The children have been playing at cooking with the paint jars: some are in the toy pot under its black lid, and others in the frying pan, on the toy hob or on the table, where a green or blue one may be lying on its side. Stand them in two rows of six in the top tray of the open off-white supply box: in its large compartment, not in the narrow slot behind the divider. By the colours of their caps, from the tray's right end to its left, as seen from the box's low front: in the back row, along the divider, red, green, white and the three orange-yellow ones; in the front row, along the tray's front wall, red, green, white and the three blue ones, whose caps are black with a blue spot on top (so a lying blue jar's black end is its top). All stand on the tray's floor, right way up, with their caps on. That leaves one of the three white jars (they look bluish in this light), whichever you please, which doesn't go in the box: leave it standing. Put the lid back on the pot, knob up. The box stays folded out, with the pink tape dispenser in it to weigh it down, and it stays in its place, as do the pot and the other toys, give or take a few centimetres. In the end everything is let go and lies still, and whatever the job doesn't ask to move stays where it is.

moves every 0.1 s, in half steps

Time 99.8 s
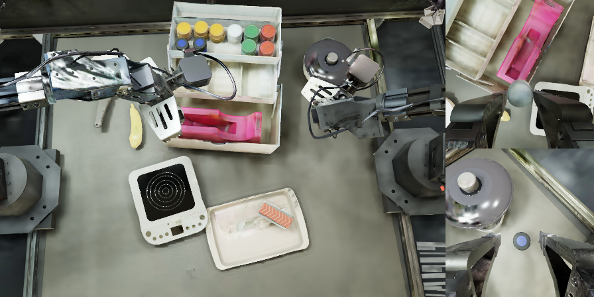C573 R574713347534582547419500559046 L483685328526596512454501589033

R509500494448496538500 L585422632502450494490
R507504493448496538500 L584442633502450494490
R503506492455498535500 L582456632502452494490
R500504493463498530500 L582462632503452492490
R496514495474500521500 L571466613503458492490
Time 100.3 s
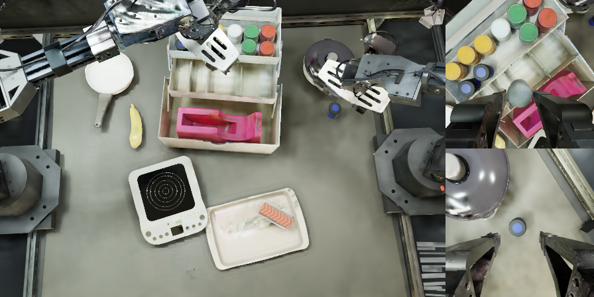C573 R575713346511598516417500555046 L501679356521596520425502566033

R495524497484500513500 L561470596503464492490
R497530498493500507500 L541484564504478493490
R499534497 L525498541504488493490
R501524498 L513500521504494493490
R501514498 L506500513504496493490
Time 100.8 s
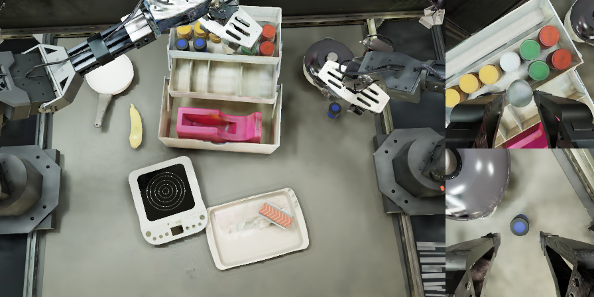C573 R574717345506599512417498555046 L508684367519595523417503556033

R503508499 L502488508504498493490
R503506499 L498482506503498495490
R503506499 L498476506503498495490
R503506499 L497474505503498495490
R501506498 L497476505503498495490
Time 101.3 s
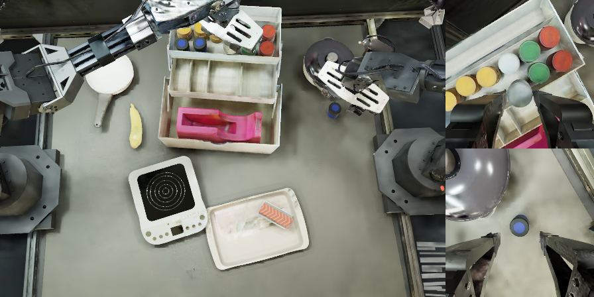C573 R575718345506599512417498555046 L508685367519595524417503556033

R503504499 L497474505503498495490
L498474503
L498476503
L498478503
L499484502
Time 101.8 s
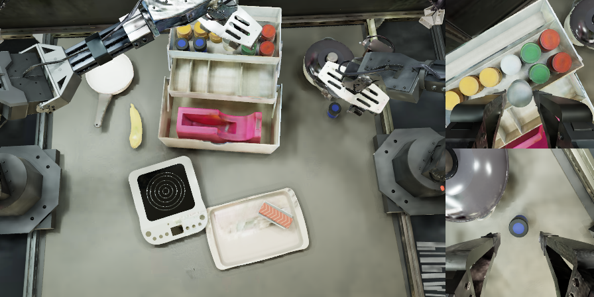C573 R575718345506599511417499555046 L508683367520595525417503555033

L500490500
L500494500
L501496498
hold
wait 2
L493504503502520501490
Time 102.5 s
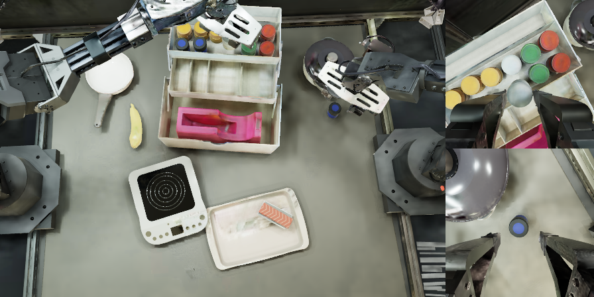C573 R575718345506599511417499555046 L508682367521595525417504556033

L487508506503540502490
L486510507502532501490
L488512507499514502490
L494510501
L497510498
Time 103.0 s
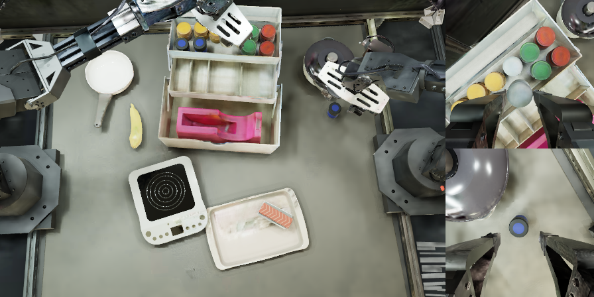C573 R575718345506599511417499555046 L506682369525594523427503568033

R497512501 L499518497
R497522501 L499524497499502504490
R499536502 L501532498497500505490
R499544502 L501536498497500505490
R500538500 L511542498496502507490
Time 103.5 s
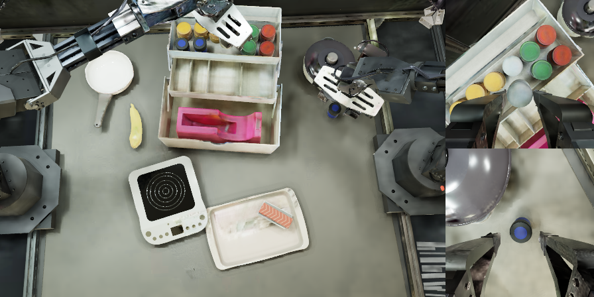C573 R574724346506599511416499554046 L506684369524594522427503568033

R502528501 L518544498496502507490
R503514499 L521540497496500507490
R502506501 L520532499
R504504501 L515532496
L512532493497502505490
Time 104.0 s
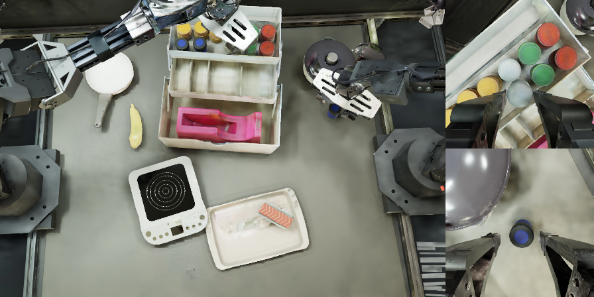C573 R574727346506599511416499554046 L508689369522595521427502568033

R503502499498502499473 L509532494
R503502499498502499473 L509530494
R503502499501502498484 L509522494
R500500500500500500490 L508520496
R501500498500500500491 L508520496498502503514
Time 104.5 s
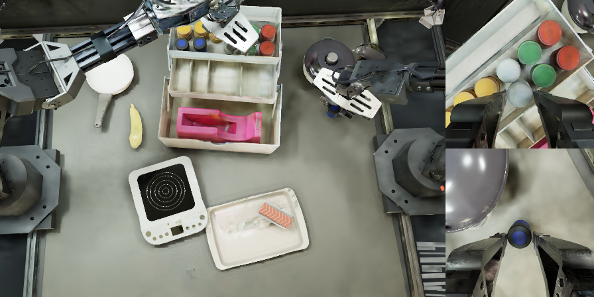C573 R574727346506599511417499555029 L509691369520596520427501568034

R501502498500500500491 L508520496498502503505
R493484503502500501490 L506514494
R487468508502498504490 L503506495
R484436509 L504484498501500498500
R479410510503496507490 L507462500502500497500
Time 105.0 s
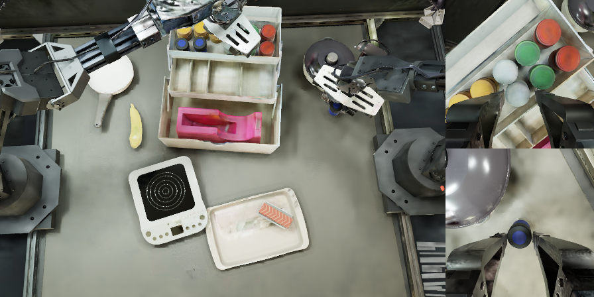C573 R574722346507599511416499555029 L510691369520596520427501568038

R461386512504484505490 L491434499
R443374517502474504490 L472418498500498500500
R411368525501456503490 L430408496495498504500
R386366530501444503490 L397396496494496506500
R370368536501436503490 L360420497493494507500
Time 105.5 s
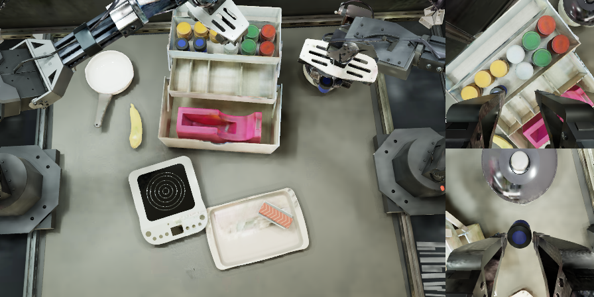C573 R560697351504599512404500529029 L499676366518597517427502568038

R363370536501434503490 L336454496488492511500
R360368536502434504490 L331486493487492513500
R358366535502432504490 L329502489486492514500
R358378535501432506490 L332508488486492514500
R359392538503432507490 L334508485486492514500
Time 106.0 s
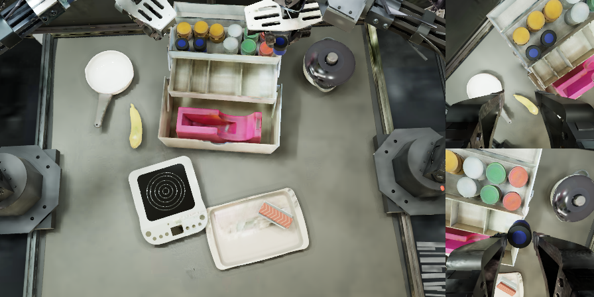C573 R531672361499599511403502477029 L465672364508599508424501565038

R360434536503434507490 L346508486487492513500
R362468533502434508490 L362508487488494511500
R380512525502442508490 L399508490490494508500
R397538520502452508490 L428510493491496506500
R428548510503468507490 L461512493492498504500
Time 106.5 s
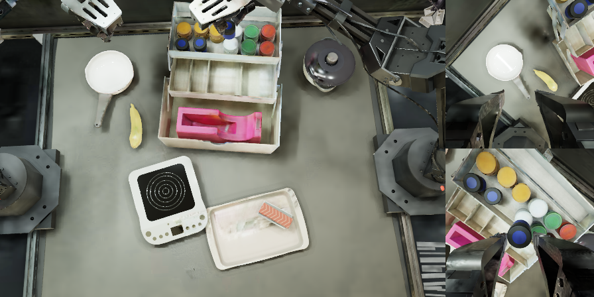C573 R507677369495600508421501438029 L443671362503600503422500563038

R450546503503480509490 L478510497495498504500
R470526494503488509490 L488510497
R482514491502494508490 L489508498
R489498488501496506490 L489508498
R491484489503496507490 L489508498
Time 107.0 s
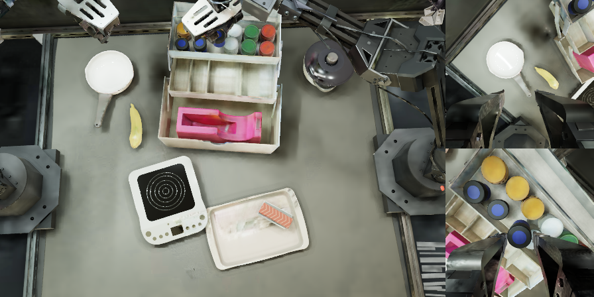C573 R502685370493599508425500434029 L441672362502600501422501562038

R492478490503496507490 L491508499
R492478490503496507490 L493506500
R494478491501496506490 L497502501
R492476490501496506490
R494478491
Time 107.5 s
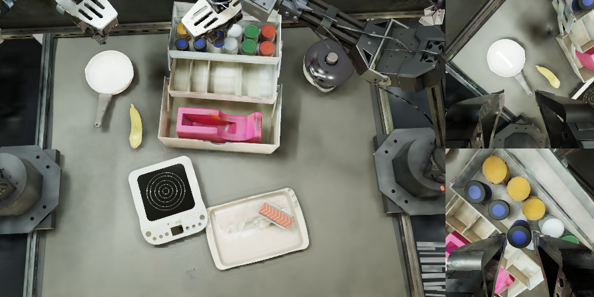C573 R502685370493599508425500433029 L440673361501600501421501562038

R494478491
R494480494
R497482498
R501486503
R501488506
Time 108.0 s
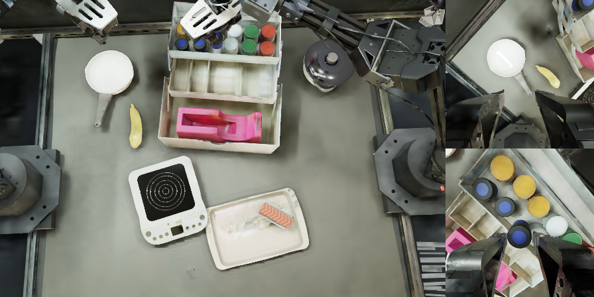C573 R501684368491599508426499432029 L440673361501600501421501562038

R499494504
R501496506
R502500504
R502500504
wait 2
R499508502502504501490
R499516502503506502490
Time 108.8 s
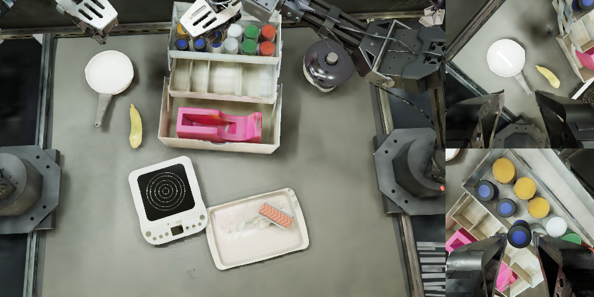C573 R501683369490599509426499433029 L440673361501600501421501562038

R501516503
R503514499
R504510501
R503510499
R503510499
